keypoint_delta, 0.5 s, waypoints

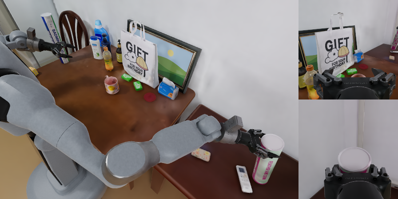R 523 573 262, 96 20 -19, -19 1 -98, 68. L -445 569 870, 96 26 6, 6 0 -100, 101. Camera 867, 3 75 66, 100 -4 0

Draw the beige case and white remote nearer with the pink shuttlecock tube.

R443502507488521463504520542 L500500500500500495500500504
